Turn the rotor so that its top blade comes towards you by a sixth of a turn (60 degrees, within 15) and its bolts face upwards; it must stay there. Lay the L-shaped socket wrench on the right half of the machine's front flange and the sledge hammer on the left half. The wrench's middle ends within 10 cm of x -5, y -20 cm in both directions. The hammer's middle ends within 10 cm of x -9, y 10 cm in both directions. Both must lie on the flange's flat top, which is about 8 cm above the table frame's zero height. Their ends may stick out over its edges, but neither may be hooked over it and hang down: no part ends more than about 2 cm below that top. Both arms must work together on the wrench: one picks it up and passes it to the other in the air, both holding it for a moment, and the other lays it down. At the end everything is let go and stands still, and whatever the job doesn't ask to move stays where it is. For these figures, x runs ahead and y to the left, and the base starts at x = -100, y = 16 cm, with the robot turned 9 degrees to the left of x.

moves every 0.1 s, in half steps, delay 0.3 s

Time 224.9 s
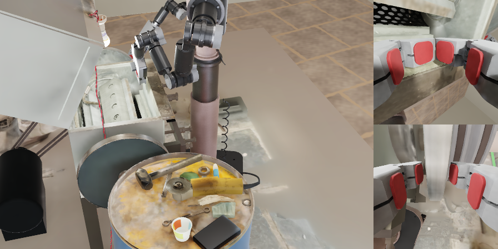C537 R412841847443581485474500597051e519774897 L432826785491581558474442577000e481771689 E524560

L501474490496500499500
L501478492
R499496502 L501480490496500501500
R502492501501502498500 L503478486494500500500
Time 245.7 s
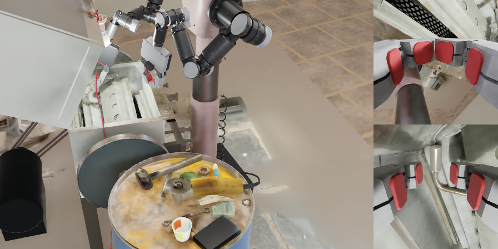C537 R366834779457590493590542486056e437760837 L452800726481594529431466564000e504749674 E494560

R498504499
R498504499
R498504499
R498504499
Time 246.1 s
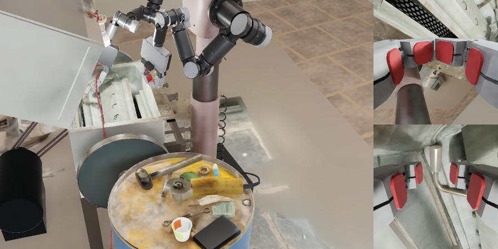C537 R365835779457590493590542486056e437760837 L452800726481594529431466564000e504749674 E494560

R496504499
R498504499
R498504499
R498504499
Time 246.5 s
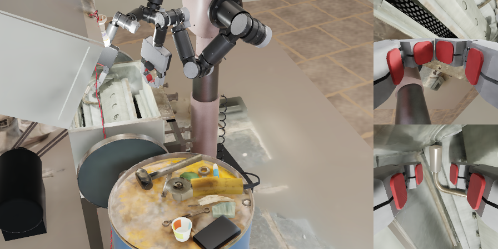C537 R365836779457590493590542486056e437760837 L452800726481594529431466564000e504749674 E494560

R498504499
R498504499
R498504499
R496504499
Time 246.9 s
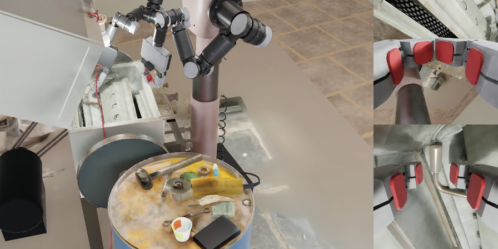C537 R365837779457590493590542486056e437760837 L452800726481594529431466564000e504749674 E494560

R496504501
R498504499
R498504499
R497504501
